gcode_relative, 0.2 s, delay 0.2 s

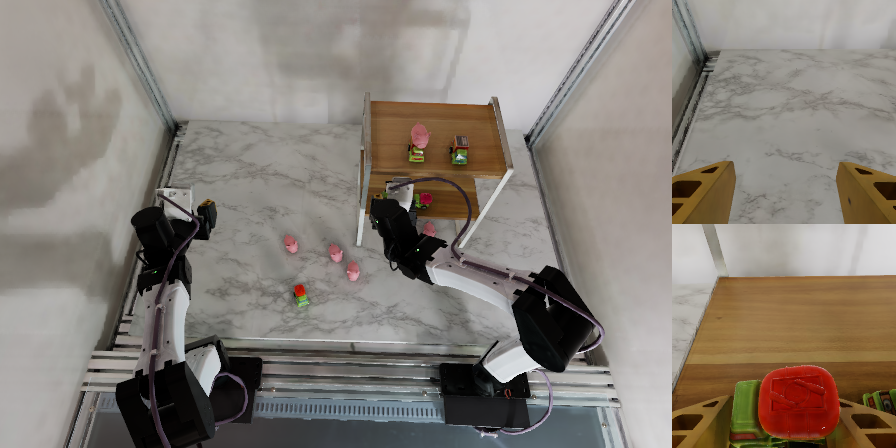R 380 -83 187, 92 -1 -40, -2 -100 -1, 44. L 336 369 212, 93 -2 -36, -2 -100 0, 49. Camera -127 47 978, 48 0 -88, 3 -100 2

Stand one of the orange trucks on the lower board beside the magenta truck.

T1 G91 G1 X-0.4 Y-0.7 Z-0.1 A0.0 B0.0 C0.0 S36.7
T2 G91 G1 X0.0 Y0.0 Z0.0 A0.0 B0.0 C0.0 S50.4
